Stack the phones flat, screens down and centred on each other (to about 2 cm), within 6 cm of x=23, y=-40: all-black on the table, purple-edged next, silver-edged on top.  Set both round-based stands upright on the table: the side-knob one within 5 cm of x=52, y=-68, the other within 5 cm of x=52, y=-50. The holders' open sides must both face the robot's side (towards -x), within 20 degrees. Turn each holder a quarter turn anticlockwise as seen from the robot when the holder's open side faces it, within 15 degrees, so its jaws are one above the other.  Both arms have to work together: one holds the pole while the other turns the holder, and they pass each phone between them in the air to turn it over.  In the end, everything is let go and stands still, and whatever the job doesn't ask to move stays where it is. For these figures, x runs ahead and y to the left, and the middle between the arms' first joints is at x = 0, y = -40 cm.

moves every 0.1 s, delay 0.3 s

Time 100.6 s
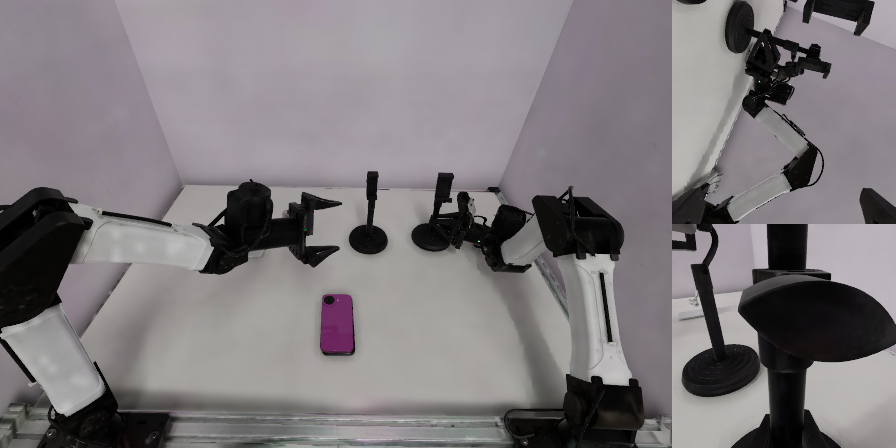C541 R568649427412501548548503588016 L500613378592521533506410543094

R503501499 L488535480491520501500
R503501499 L488539483491517503500
R503501499 L489542486490514504500
R503501499 L490544489490512505500
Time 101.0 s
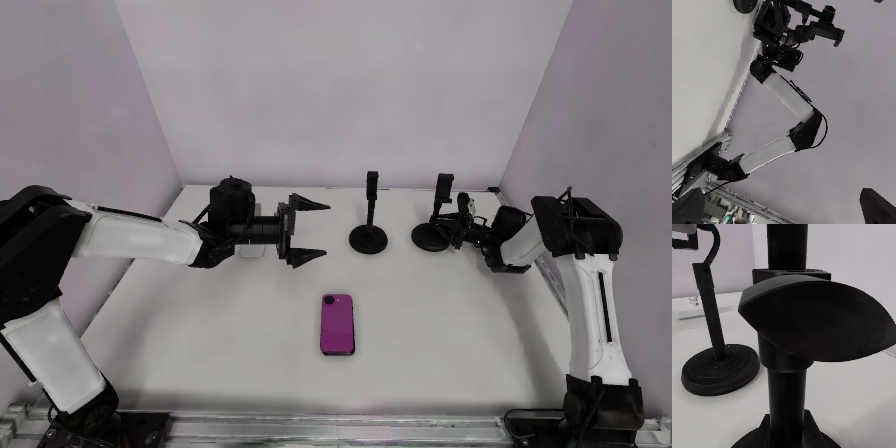C541 R568649427412501548548502588016 L495612374598517514509410543094

R502501499 L490545490489511505500
R502501500 L490545491489510505500
L489544491488510505500
L491542492489508505500
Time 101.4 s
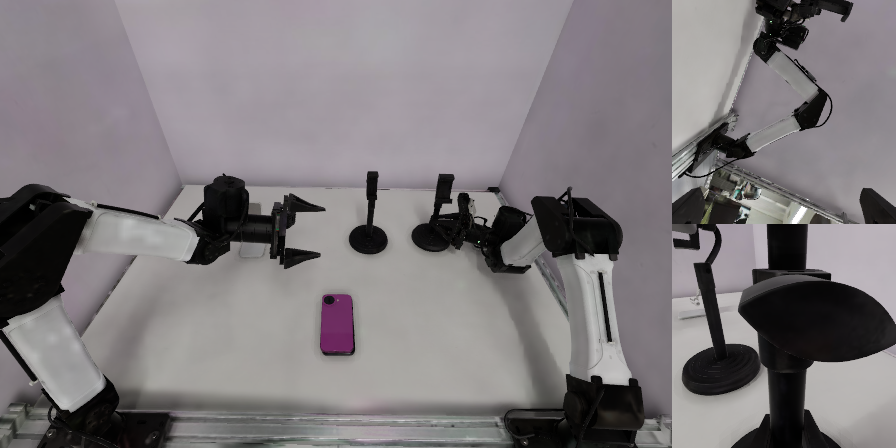C541 R568649426412501547547502588016 L493612372599515504512410542094

L493540493489506505500
L496540494489505506500
L496539495489504506500
L496540496489503506500
